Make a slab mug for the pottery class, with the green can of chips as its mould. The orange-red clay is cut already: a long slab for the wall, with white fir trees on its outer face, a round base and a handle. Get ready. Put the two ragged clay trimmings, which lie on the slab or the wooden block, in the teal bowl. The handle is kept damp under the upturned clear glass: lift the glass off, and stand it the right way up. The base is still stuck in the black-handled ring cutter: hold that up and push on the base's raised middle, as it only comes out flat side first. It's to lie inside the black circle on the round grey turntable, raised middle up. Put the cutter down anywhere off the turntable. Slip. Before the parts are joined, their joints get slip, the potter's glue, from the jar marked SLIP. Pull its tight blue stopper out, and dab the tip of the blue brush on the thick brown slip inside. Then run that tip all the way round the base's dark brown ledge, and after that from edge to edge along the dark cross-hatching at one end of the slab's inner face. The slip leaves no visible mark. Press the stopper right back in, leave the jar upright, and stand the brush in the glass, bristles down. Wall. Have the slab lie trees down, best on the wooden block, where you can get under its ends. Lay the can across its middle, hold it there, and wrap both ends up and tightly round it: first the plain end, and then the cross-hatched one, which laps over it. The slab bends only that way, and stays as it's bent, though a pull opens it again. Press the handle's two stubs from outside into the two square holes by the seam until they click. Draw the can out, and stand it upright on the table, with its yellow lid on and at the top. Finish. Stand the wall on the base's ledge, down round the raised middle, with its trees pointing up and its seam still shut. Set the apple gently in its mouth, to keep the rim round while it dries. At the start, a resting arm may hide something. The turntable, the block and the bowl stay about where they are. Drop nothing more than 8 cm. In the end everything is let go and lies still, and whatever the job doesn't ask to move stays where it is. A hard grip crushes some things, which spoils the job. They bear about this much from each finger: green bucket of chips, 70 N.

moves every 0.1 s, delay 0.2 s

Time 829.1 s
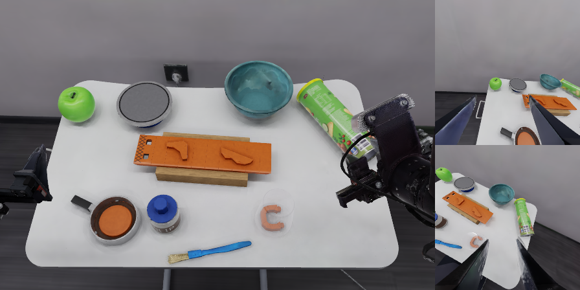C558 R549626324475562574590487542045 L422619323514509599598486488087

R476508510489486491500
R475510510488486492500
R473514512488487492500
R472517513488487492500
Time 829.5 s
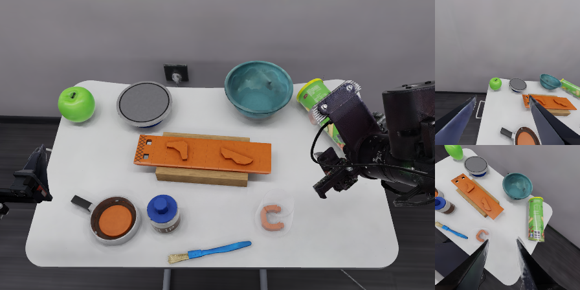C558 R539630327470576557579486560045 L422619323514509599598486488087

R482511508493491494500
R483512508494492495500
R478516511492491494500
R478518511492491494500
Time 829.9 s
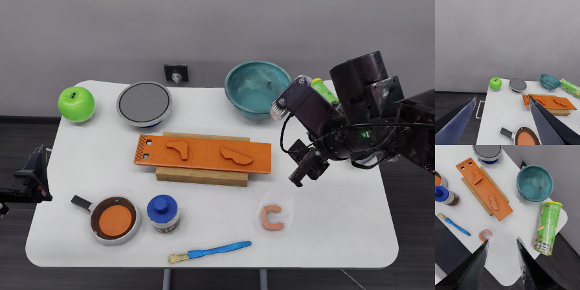C558 R531635332470585542568488572045 L422619323514509599598486488087

R478518511492491494500
R477518512492491494500
R478518510492491494500
R482515507493492495500
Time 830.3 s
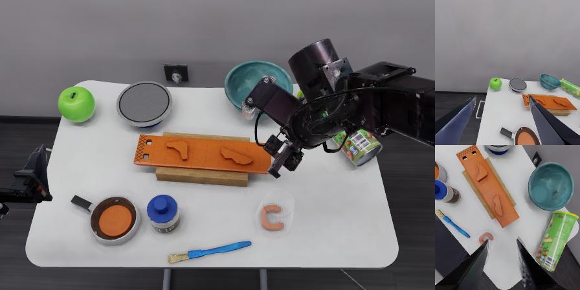C558 R522642337472591530559491580045 L422619323514509599598486488087

R485512506494493496500
R488510505495494497500
R490508503495495497500
R491506501496496498500
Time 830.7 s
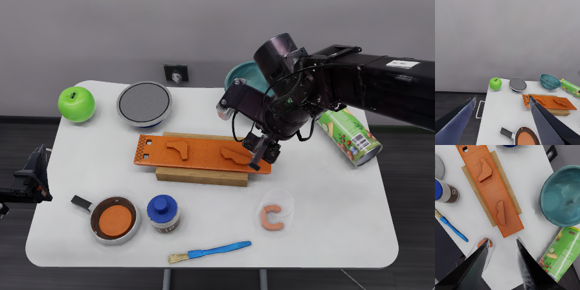C558 R516648341476595520551494586045 L422619323514509599598486488087

R493504499496497498500
R494503499497497499500
R494503500497497499500
R494504500497497499500
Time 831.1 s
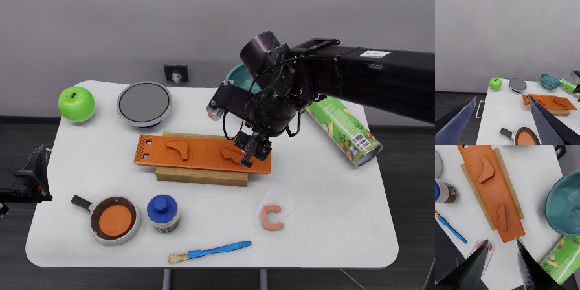C558 R513651343478596516547496588045 L422619323514509599598486488087

R494504499497498499500
R495503498497498499500
R497500497
R499499497
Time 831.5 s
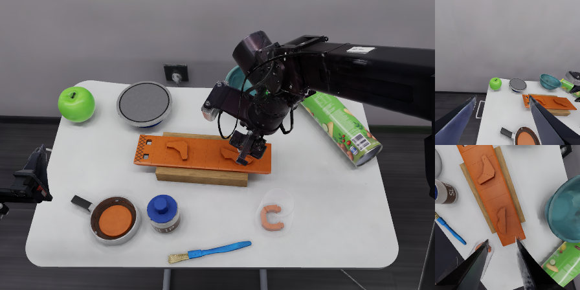C558 R511652344479597513545498590045 L422619323514509599598486488087

R499499497
R499499497
R499499497
R499499497
R499499497
R499499497
R499499497
R499499498
hold
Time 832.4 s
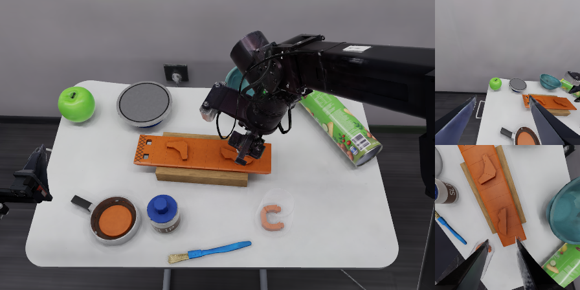C558 R511652343479597512544498590045 L422619323514509599598486488087

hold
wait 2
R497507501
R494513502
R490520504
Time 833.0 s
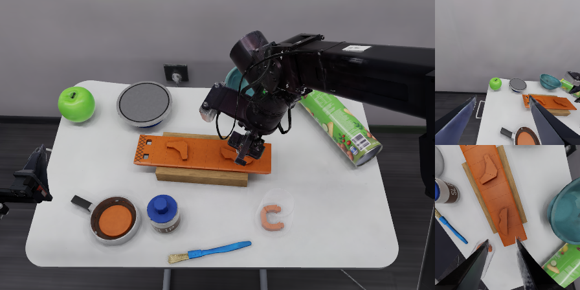C558 R510653343479597511544499590045 L422619323514509599598486488087

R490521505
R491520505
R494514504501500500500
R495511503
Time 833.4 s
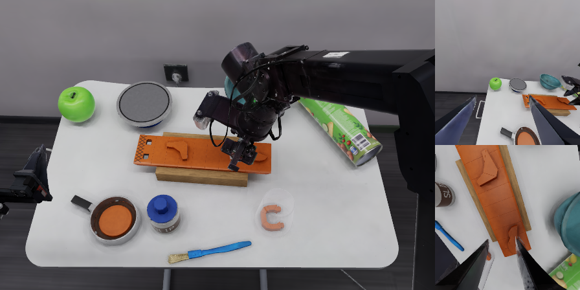C558 R507659344479597510542500591045 L422619323514509599598486488087

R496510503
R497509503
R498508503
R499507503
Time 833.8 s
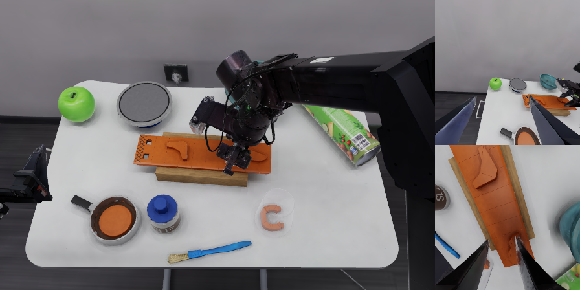C558 R505664344479597510542500591045 L422619323514509599598486488087

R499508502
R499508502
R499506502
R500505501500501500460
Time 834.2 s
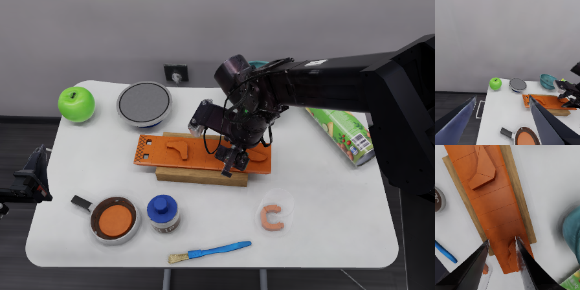C558 R504666345478597511542499591045 L422619323514509599598486488087

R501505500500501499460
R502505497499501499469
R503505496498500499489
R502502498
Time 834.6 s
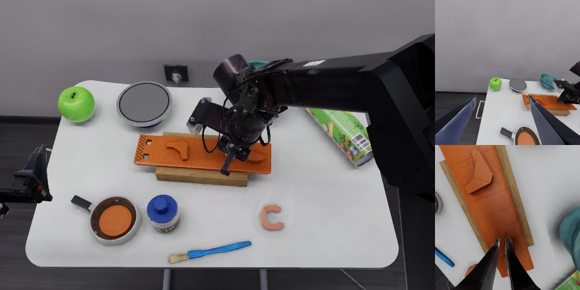C558 R504667346478597512542498591006 L422619323514509599598486488087

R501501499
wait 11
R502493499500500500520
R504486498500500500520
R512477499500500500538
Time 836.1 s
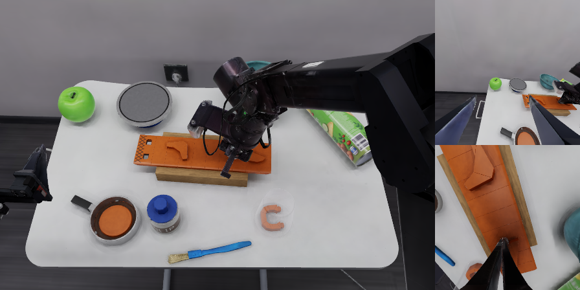C558 R504667345479597511542499591002 L422619323514509599598486488087

R518471502501500501526
R521474502501500500514
R521480502
R512489499
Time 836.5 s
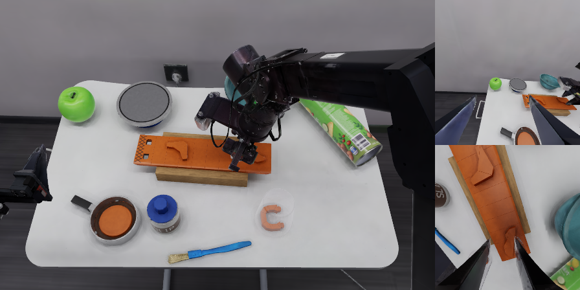C558 R509660345479597511543499590042 L422619323514509599598486488087

R504495499
R499497499
R499498499
R499498499
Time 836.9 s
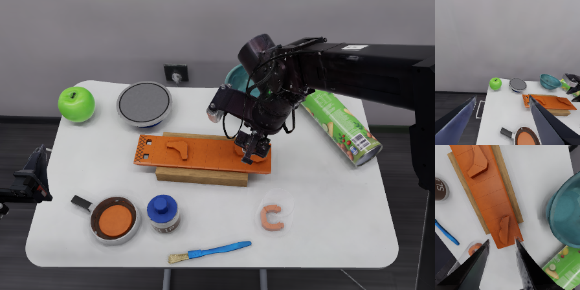C558 R513657346479597511543499590043 L422619323514509599598486488087

R499497499
R499497500
R499497500
R499497500
R499497500
R499497500
R499498500
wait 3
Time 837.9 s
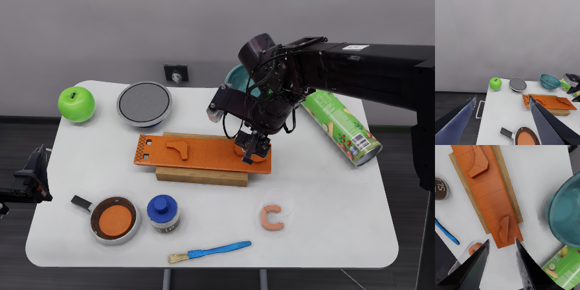C558 R513656346479597511542499591043 L422619323514509599598486488087

R498509501500502500500
R497517502500504500500
R498517502500504500500
R499516502500504500500
R499514503500503500500
R499514503
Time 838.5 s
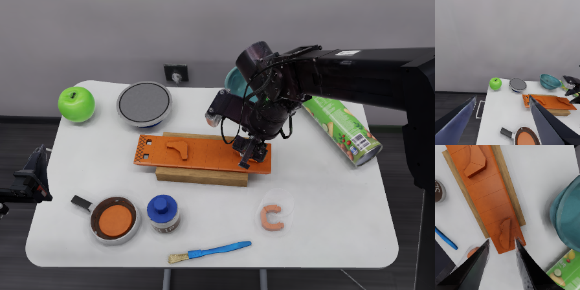C558 R512660346479597511545499589043 L422619323514509599598486488087

R499513502500503499500
R499511502
R499511502
R500511502
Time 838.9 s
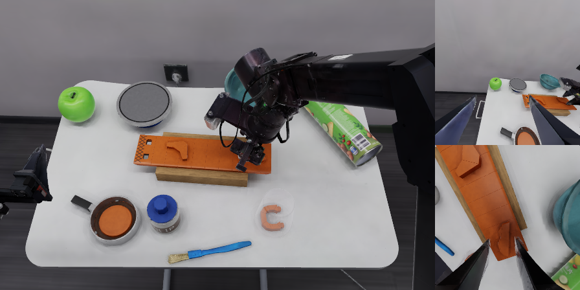C558 R512664346479597512547499588043 L422619323514509599598486488087

R500511502
R501508501500501499460
R501505501500501499460
R502503501500501499471
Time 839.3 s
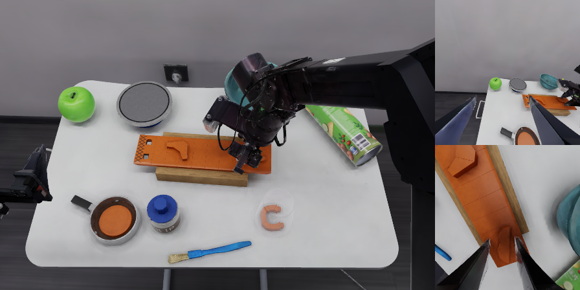C558 R511667347479597512547499588036 L422619323514509599598486488087

R502503501500501499484
R502503501500501499484
R501503501500501499484
R501503501
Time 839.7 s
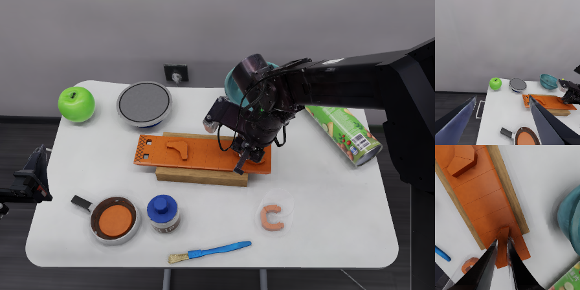C558 R511667347479597512547499588017 L422619323514509599598486488087

R502503501
R502503501
R501503501
R501503501
R501503501
R501503501
R502503501
R501502501
R501502501
R501502500
R501502500
R501502500
R501502500
R501502500
R501503500
R501502500
R501495500
R501488500
R502478507500503500490
R503468515501506502490
R506471527503510503490
R508480533503513503490
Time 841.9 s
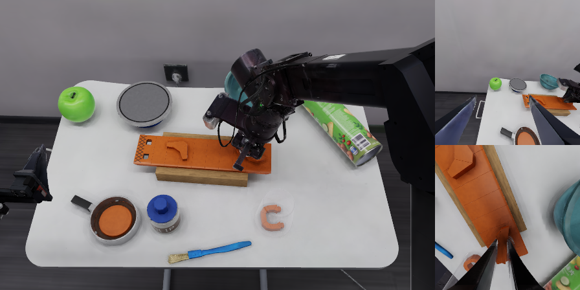C558 R511663348480597512549499587017 L422619323514509599598486488087

R507488528502511503490
R507493528501511503490
R507493532501513503490
R507493532502513503490
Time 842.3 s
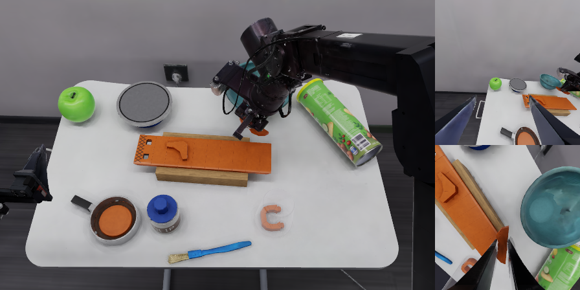C558 R513657360479596520561497579017 L422619323514509599598486488087

R508493532502513503490
R507494534502514504490
R507495531502512503490
R508502528502511503490
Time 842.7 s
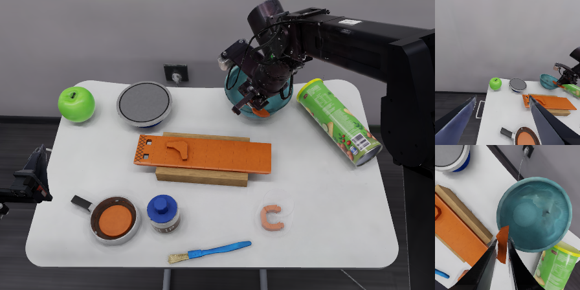C558 R515656373479594525573498568017 L422619323514509599598486488087

R508508527502509502490
R508517522501506502490
R507519516501503501490
R504515510
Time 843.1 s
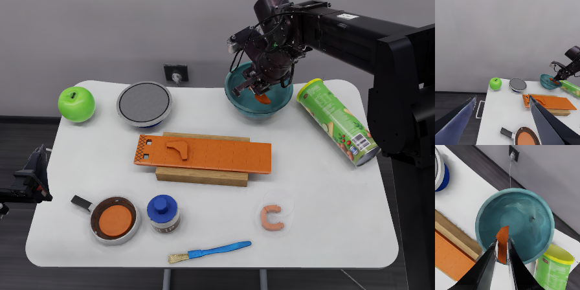C558 R518659383480594529581499558017 L422619323514509599598486488087

R502511509
R501508509
R502507508
R502506506
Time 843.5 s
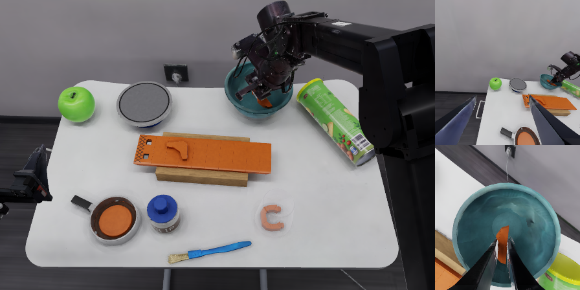C558 R520666386481594529582499557017 L422619323514509599598486488087

R501503506
R500501505
R500501505
R500502505
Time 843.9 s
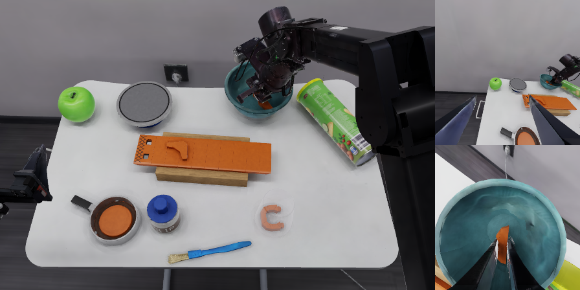C558 R521670387481594530583499556017 L422619323514509599598486488087

R500503505
R500500504
R501499502
R501498502
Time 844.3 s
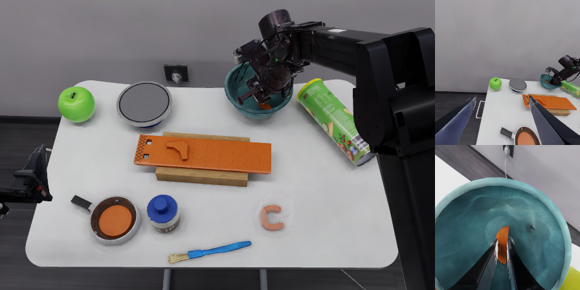C558 R520672388481593530583499556017 L422619323514509599598486488087

R501497502
R501497501
R501497500
R501497501
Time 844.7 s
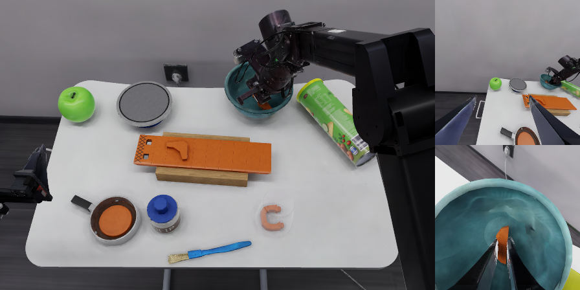C558 R521672388481593530583499556017 L422619323514509599598486488087

R501497501
R501497501
R501497501
R501497501
R501497501
R501497501
R500497500
R500498500
R500498500
R499498500
R500498500
R500498500
hold
R500498500
R500498500
R499498500
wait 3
R500498500500500500532 L500502500498501502460
R500499500500500500532 L500503500497501504460
R500498500501500501526 L501506500493503509466
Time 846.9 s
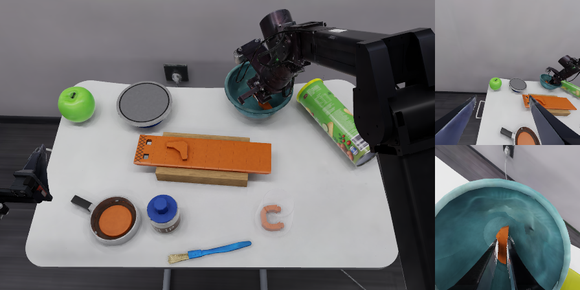C558 R521672388480593530582499557019 L422619323514510599598487488081

R499498502501500501507 L501508500491505514485
R499498502 L501511500489507516494
R498497503 L502512499488508517500
R499498502 L502512499487509517500
